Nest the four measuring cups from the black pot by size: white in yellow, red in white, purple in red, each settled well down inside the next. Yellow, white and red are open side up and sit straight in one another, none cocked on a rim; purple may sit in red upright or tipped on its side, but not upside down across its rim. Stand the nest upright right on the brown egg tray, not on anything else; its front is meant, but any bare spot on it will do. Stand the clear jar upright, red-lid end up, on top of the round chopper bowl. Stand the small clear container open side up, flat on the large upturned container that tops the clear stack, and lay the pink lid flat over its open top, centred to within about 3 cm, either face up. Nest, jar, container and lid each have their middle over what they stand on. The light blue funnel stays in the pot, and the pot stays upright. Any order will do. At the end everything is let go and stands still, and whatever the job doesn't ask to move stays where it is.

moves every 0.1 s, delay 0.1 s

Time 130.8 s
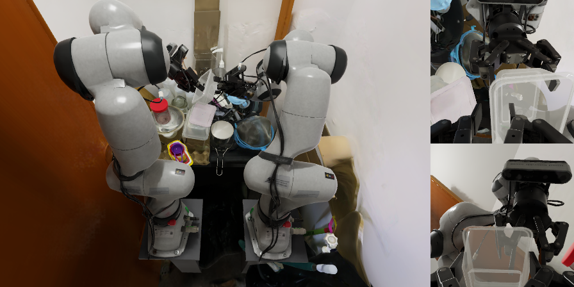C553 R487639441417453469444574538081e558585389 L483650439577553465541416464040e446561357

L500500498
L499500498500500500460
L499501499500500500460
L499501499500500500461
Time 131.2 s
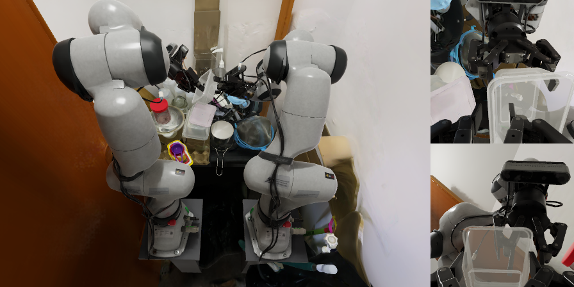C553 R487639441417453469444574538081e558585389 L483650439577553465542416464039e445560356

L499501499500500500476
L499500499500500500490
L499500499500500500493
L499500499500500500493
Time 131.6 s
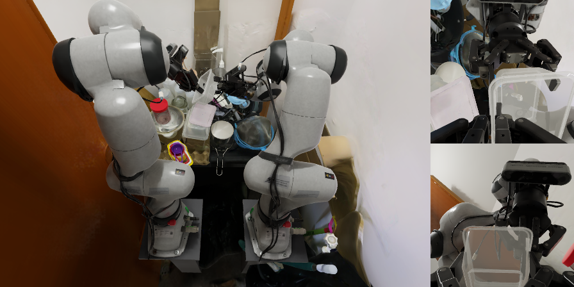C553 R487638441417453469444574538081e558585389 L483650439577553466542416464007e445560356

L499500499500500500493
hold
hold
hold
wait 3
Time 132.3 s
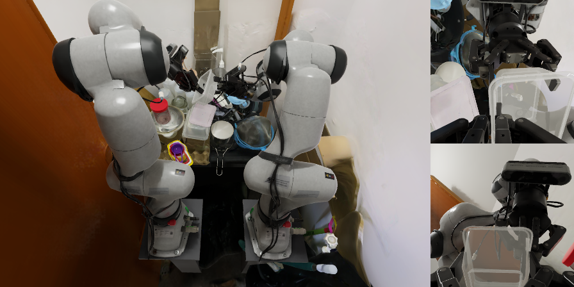C553 R487639441417453469444574538081e558585389 L483650438577553466542416465007e445560356

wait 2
R501500501500499500514
R501500501500500500509
R501501500500500500509
R501500500500500500506
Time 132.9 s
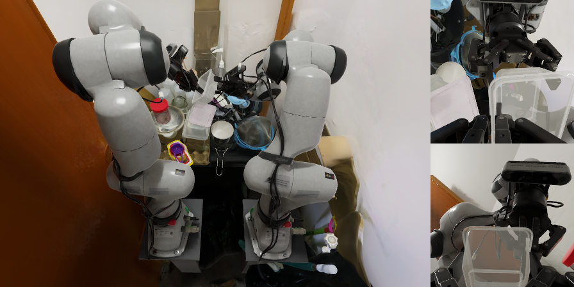C553 R487639441417453469444573538087e558585389 L483650439577553466542416465007e445560356

hold
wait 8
R504501500
R507504502
R518510506
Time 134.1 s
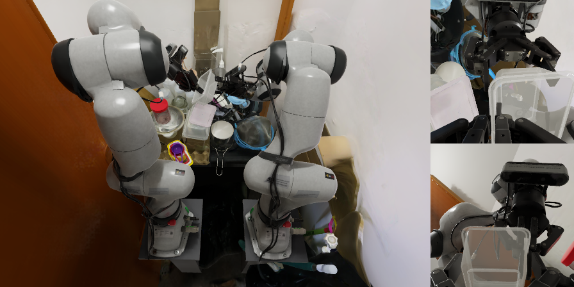C553 R488639441417453469444574538090e558585390 L483650438577553466542416464007e445560356

R528515511
R540525514498500497500
R548534516496500494500
R548548510491498482500
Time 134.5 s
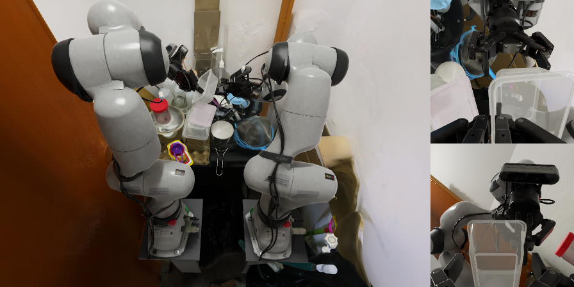C553 R495644443415456469447576538090e561587391 L483650438577553466542416464007e445560356

R546556505486497472500
R535562511484491463500
R526563518484485458500
R500549515487483464500
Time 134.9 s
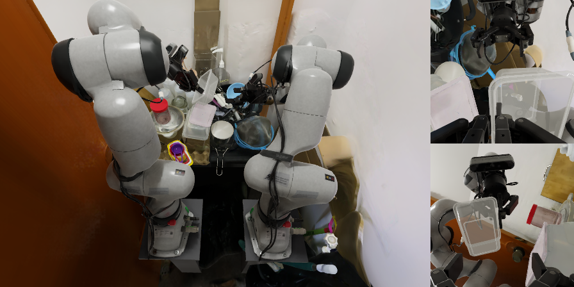C553 R511662444407477470469592525090e565590392 L483650438577553466542416464007e445560356

R477539509490484472500
R465526501494489483500
R465518495496493491500
R478511495498496496500
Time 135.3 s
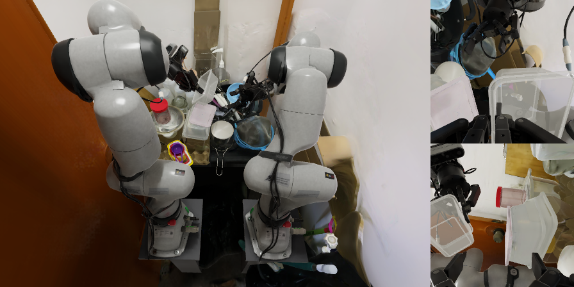C553 R508672446409499459493599513090e562591393 L483650438577553466542416464007e445560356

R491506498498499498500
R498504500
R500503501
R499502501
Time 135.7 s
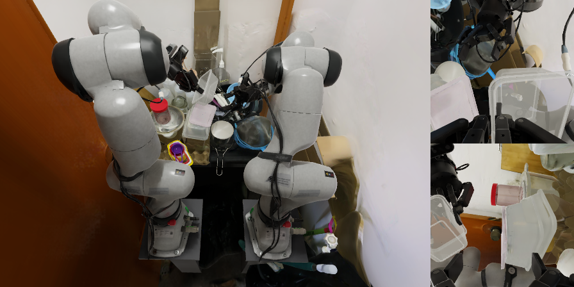C553 R504674445410500456494599513090e559591394 L483650438577553466542416465007e445560356

R498502500
R497502500
R497501500
R497501500
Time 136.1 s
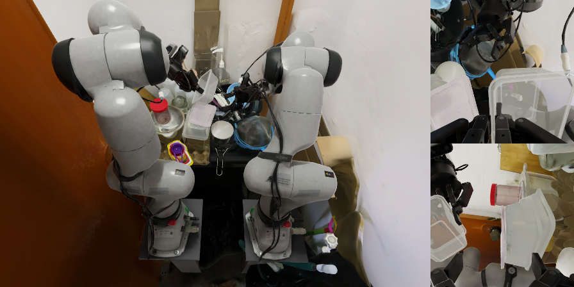C553 R504674445410500457495599512090e559591394 L483650438577553466542416465007e445560356

R497501500
R497501500
R494501499499499499471
R490502498499498499471
R484502496500498500472
R481502494500497500488
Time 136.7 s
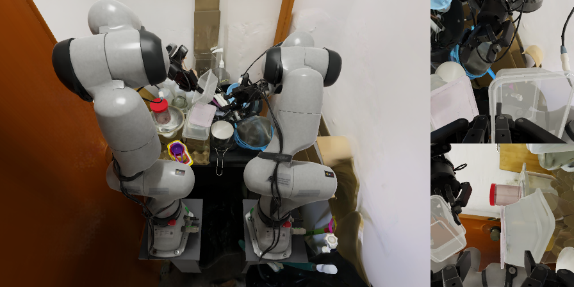C553 R504674445410500456495599511067e559592394 L483650438577553466542416465007e445560356

R481502494
R486501495
R488500496
R490499496
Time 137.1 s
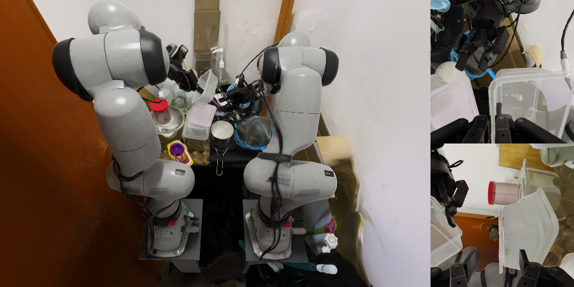C553 R499675443411500454495599511061e557592395 L483650438577553466542416464007e445560356

R489499496
R488498496
R487497496
R488496497
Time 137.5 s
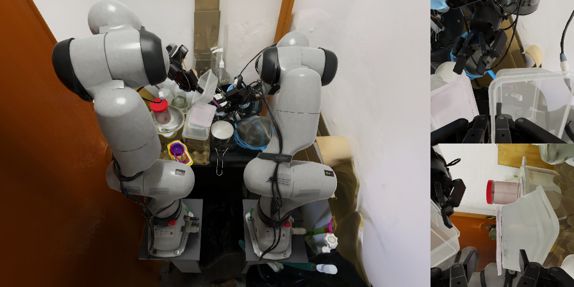C553 R497676442412500453495599510061e556592395 L483650438577553466542416464007e445560356

R491495498
R493494499
R494494500
R495494500
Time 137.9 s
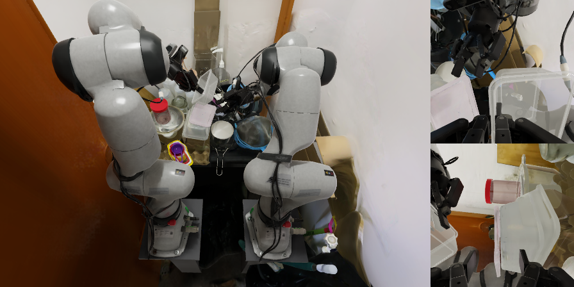C553 R496676441412500453495599510061e556592395 L483650438577553466542416464007e445560356

R495494500
R495494501
R495494501
R496494501
R496495501
R496496502
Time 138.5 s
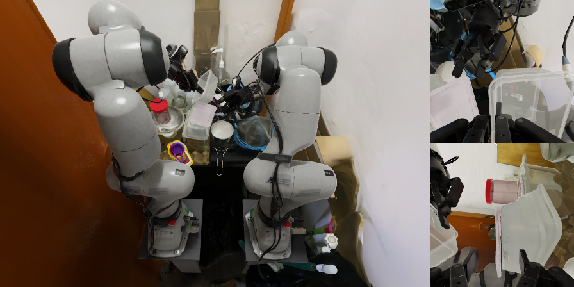C553 R495676441412501453495599510061e556591394 L483650438577553466542416464007e445560356

R497496502
R497497501
R498498501
R498499502500501501460
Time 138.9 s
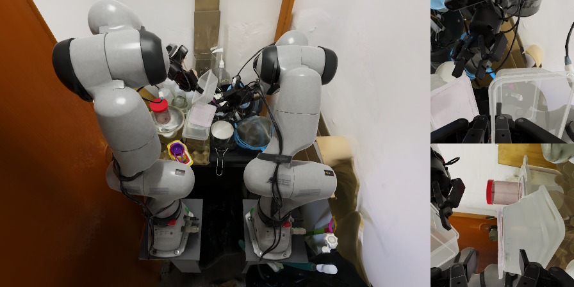C553 R495675441412501453495599511061e555590394 L483650438577553466542416464007e445560356

R498499502500501501460
R499499502500501501460
R499499502500501501460
R499499502500501500472
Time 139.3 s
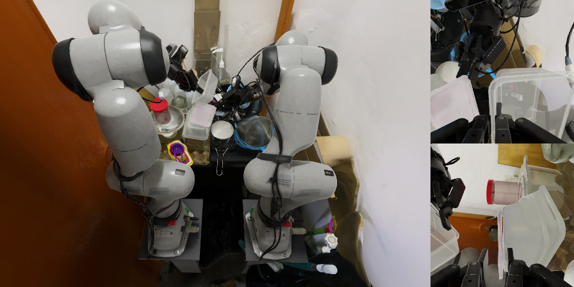C553 R495675441411501453495599511023e555590394 L483650438577553466542416464007e445560356

R499499502500501500483
R499499502500501501494
R499499502500501501494
R499499502500501501494
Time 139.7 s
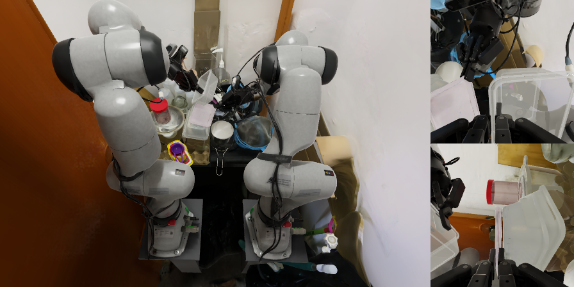C553 R495675441411501454495599510007e555590393 L483650438577553466542416464007e445560356

R499499502
R499499502
R499499502
hold
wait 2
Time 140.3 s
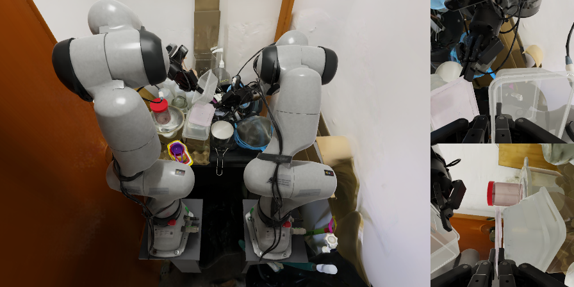C553 R495675441411500454495599510007e555590393 L483650438577553466542416464007e445560356

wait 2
R500497500
R500493500
R509484500 L498500499500499503493
R518475499 L496500498500498507493
R538469498 L490500496501495516493
R556467497 L486498495501492525493
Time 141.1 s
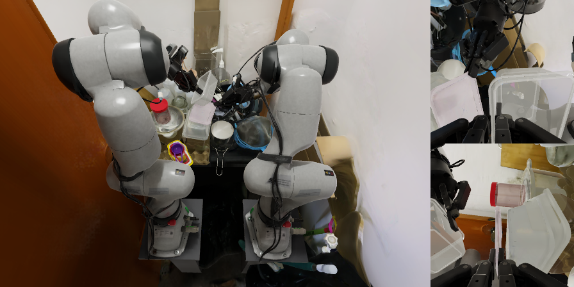C553 R496672442411500455494599512007e556588392 L482651438575556465544418464007e445560355

R569466494 L483495492502488533493
R574467491498498498494 L482492487503486538493
R567467490498497497494 L483491484503484540493
R557467490498496497494 L484491482504484541493
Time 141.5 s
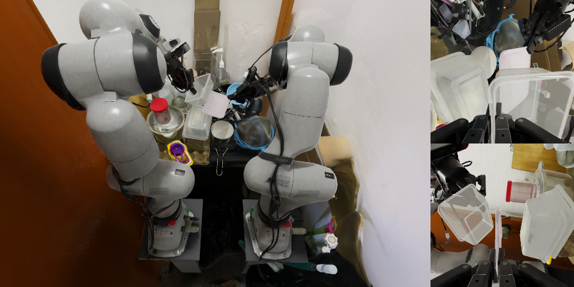C553 R511663442410499457492599513007e561585389 L475651438557576469568435467007e445558347

R541474490498495496494 L485495483504484541493
R529481490498494496494 L486500485504485541493
R518491491498494496494 L492519489504488530493
R512497492498494496494 L497536493503492519493
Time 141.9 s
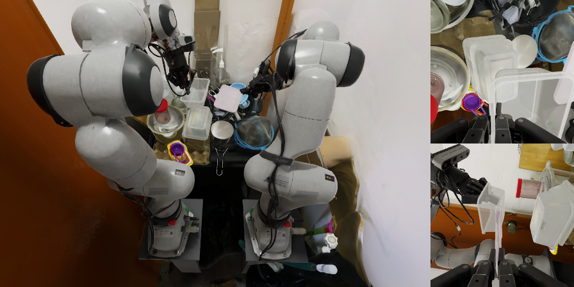C553 R524653441409499459492599513007e565582385 L468647434517596477595478478007e447557333

R510500493497494496494 L499540495502495509493
R509501493497495497494 L499536496501496504493
R509501493497495497494 L500523498501497501493
R509501493497495497494 L501513500502497501493
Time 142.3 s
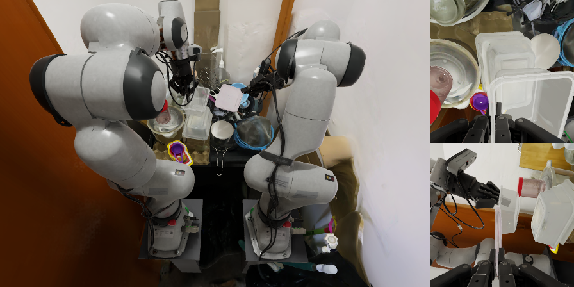C553 R525652441409499458493599514007e566582384 L467655432506598479598490481007e448557332

R509501493497495497494 L502507501502497501493
R509501493497495497494 L502505501502497500493
R508501496498496497494 L502505500502497500493
R507501499499497498494 L503505500502498500493
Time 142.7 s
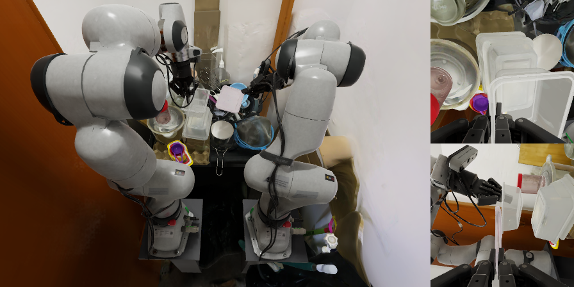C553 R525652439410499456494599512007e566582384 L466657432506598479598490481007e448557332

R505501501 L502505500502498500493
R503501501 L502505500502498500493
R503501501 L502505500502498500493
R502502500 L502505499
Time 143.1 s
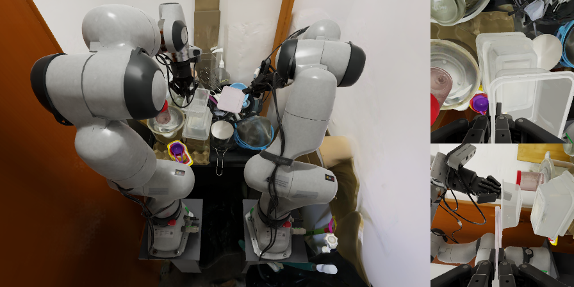C553 R526652439411501454495599511007e566582384 L466657432506598479598490481007e448557332

R502502500 L502505499
R502502500 L502505498
R502502501 L502504498
R502502501 L502503499
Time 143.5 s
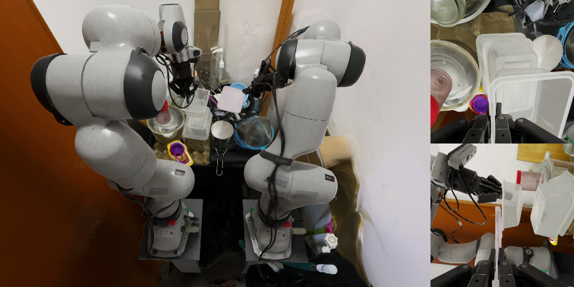C553 R526652439411501454495599511007e566582384 L466658433506598480598490481007e448557332

R502502501 L502502499
R502502501 L503502499
R502502501 L503502499
R502502501 L503502499
R501501501 L503502499
L502502499
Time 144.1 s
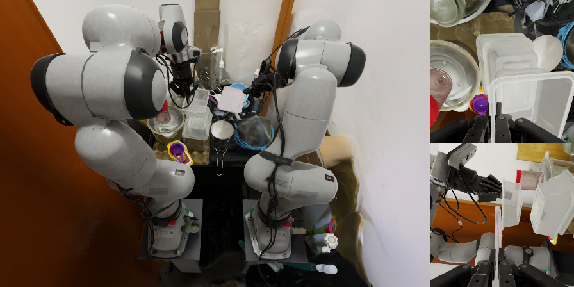C553 R527652439411501454495599511007e566582385 L466658433506598480598490481007e448557332

L502502498
L502502497
L501501498
L501500498
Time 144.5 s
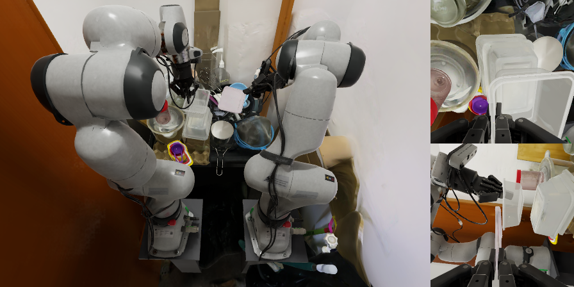C553 R527653439411501454495599511007e566583385 L467659433506598480598490482007e448557332

L501500498
L501500498
L501503498
L501507497502499500493
L501512497
L500515497502500501493
L500515496
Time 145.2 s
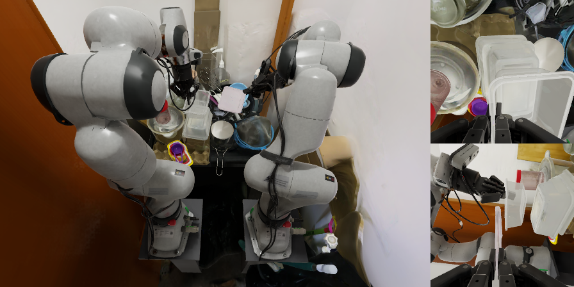C553 R527653439411501454495599511007e566583385 L467661433506598481598491483007e448557332

L500511497
L501509498
L501508499
L501509499
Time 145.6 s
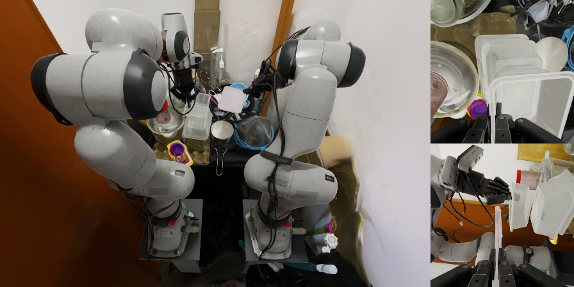C553 R527653439411501454495599511007e566583385 L467664432505598482598491482007e448557332

L500511499
L500512499
L500509500
L501506501
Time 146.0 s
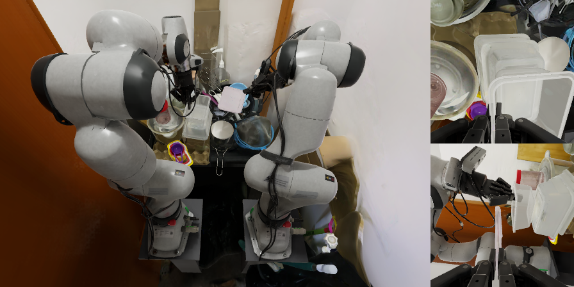C553 R527653439411501454495599511007e566583385 L467667432505598483598491482007e448557332

L501504501
L501503501
L501503501
L501503501
L501503501
L500503501
L500502501
hold
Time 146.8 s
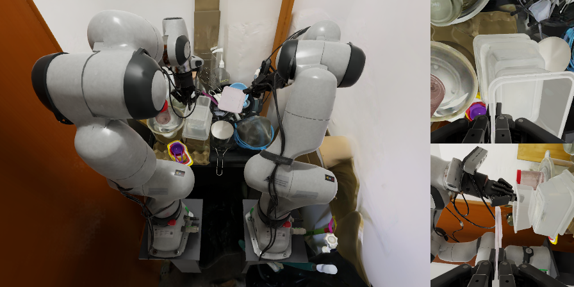C553 R527653439411501454495599511007e566583385 L467668432505598482598492482007e448557333

hold
L499500501501500500533
L499500501501500500533
L499500500500500500533
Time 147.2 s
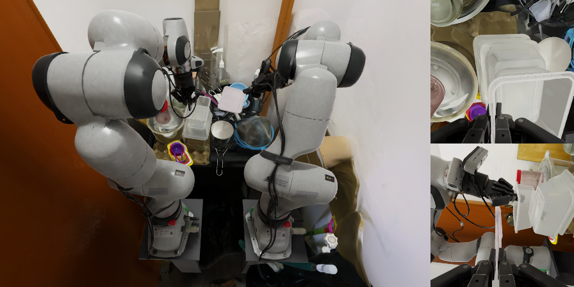C553 R527653439411501454495599511007e566583385 L467668432505598483598492482012e448557333

L499500499500500500523
L499500499500500500510
hold
hold
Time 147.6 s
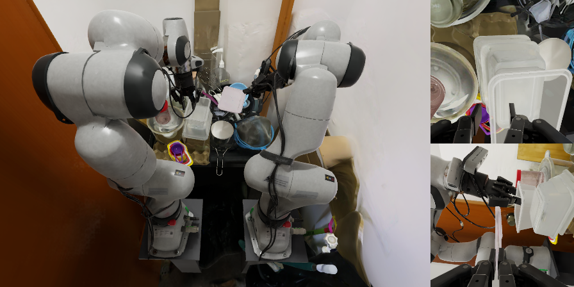C553 R527653439411501454495599511007e566583385 L467668432505598483598492482040e448557333

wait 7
L500495500
L500491501
L499477503
L498463505
R495500500 L496445511
R491501501 L495433515
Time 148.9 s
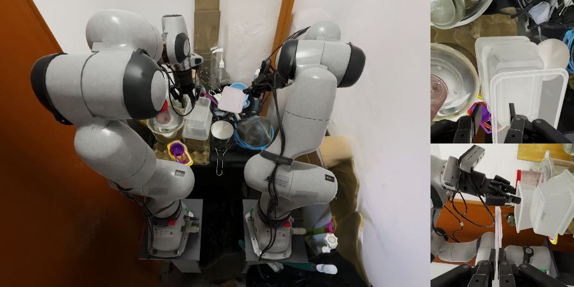C553 R527653439411501454495599511007e566583385 L467666433505598483598492482040e448557332

R478501502500498500494 L493431521
R466502503 L493434524
R452504505501497500494 L494450521
R443505507501497500494 L495464518
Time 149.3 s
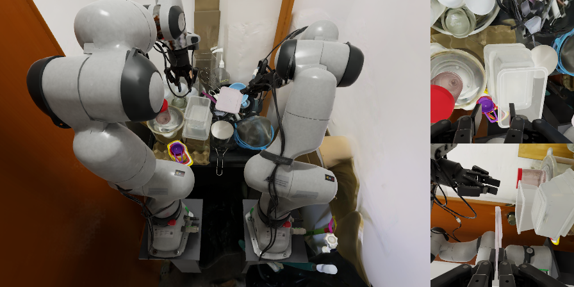C553 R524652439412500452494599511007e565583385 L465647438505599485598492482040e447557331

R438504510500498501494 L497482513497500500500
R436503511500499501494 L499493510497500500500
R442502512500499501494 L499498507496500500500
R448502512 L500498505497501500500
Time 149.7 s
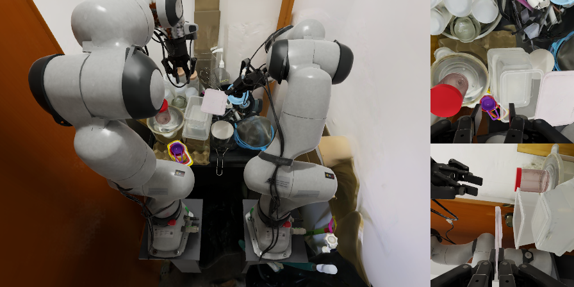C553 R506654439416502445495599512007e559583387 L464639441505599486598492483040e447557332

R461502512499501502494 L500497504497501500500
R472502513499502502494 L500495504
R483501513499503503494 L500495503
R490501514499504503494 L500495503
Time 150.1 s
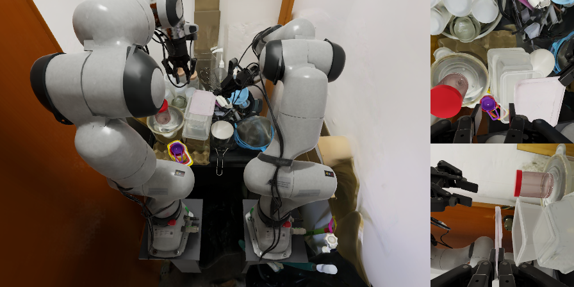C553 R495654439418503443496599512007e555583387 L464639441505599485598492483040e447557333

R493501514499504503494 L500496503
R493502514498504503494 L500496503
R494502514498504503494 L500496503
R494502514499504503494 L500496503
R494502514499504503494 L500496503
R494501514499504503494 L500496504
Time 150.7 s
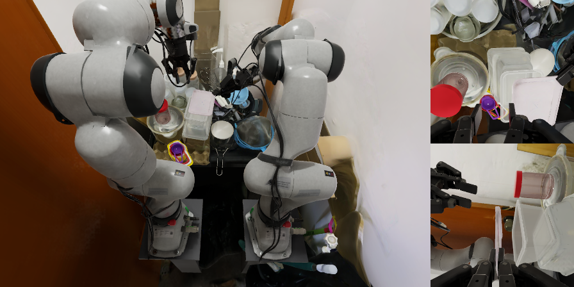C553 R494654439418503443495599512007e555583388 L464639441505599485598492483040e447557334

R494501514499504503494 L500498504
R494501513499504503494 L500499503
R494501513499504502494
R494501513499504502494
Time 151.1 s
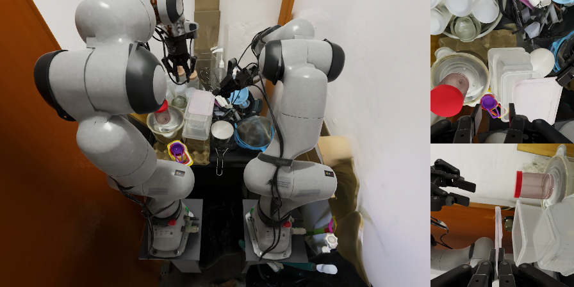C553 R494654439418503443495599512007e555583388 L464638442505598483598492483040e448557335

R494501513499504502494
R494501513499503503494
R494501513499503503494
R495502511499503502494
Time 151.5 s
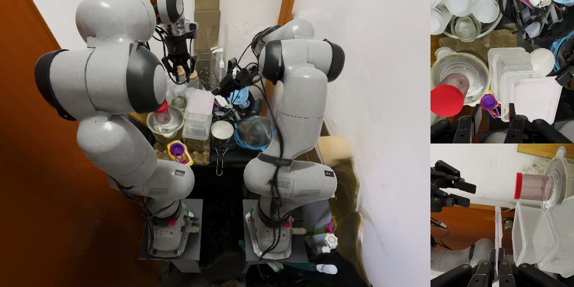C553 R494654440417503444495599512007e555583388 L464638442505598483598492483040e448557336

R496502510499502502494
R496501510
R496501510
R496501510
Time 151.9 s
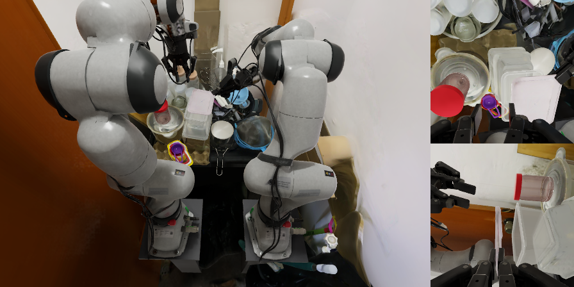C553 R494654440417502444495599511007e555583388 L464638442505598483598492482040e448557336

R496504509
R497508508498500502494
R497511506
R497512505
R497512504
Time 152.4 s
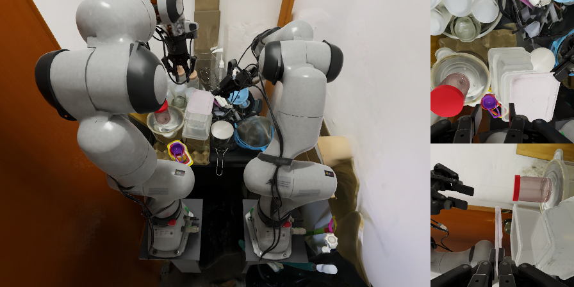C553 R493656441417501444494599511007e555584389 L464638442505598483598492482040e448557336

R497511504
R498510503
R498508503
R498506503
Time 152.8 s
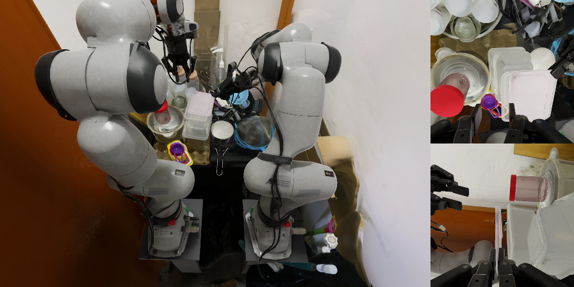C553 R493659441417500444494599509007e555586391 L464638442505598483598492482040e448557336

R498504503
R498503503
R498503502
R498503502
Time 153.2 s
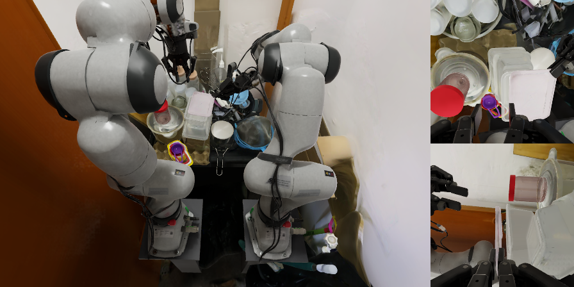C553 R493659442417500444494599508007e555587391 L464638442505598483598492482040e448557336

R498503501
R498503501
R498503500
R499502500
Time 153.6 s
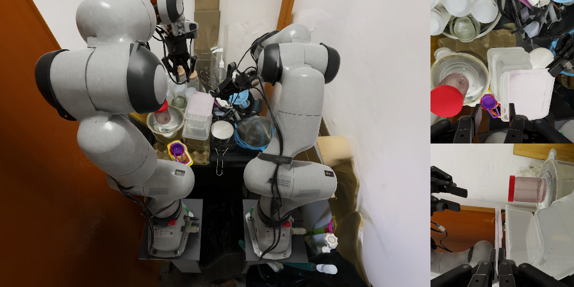C553 R493659442417500444494599509007e555587391 L464638442505598483598492482040e448557336

R499502500
R499502500501500500540
R499502500501500500540
R499502500501500500540
R499502500501500500536
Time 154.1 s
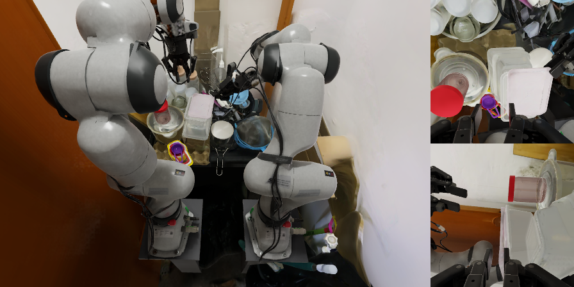C553 R493660442417500444494599509026e555587392 L464638442505598483598492482040e448557336

R499502500501500500524
R499502500501500500512
hold
hold
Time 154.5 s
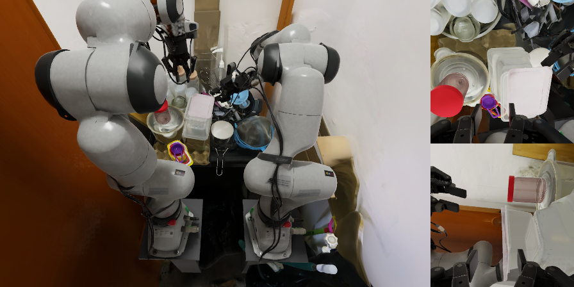C553 R493660442417500444494599509056e555587392 L464638442505598483598492482040e448557336

hold
hold
hold
hold
hold
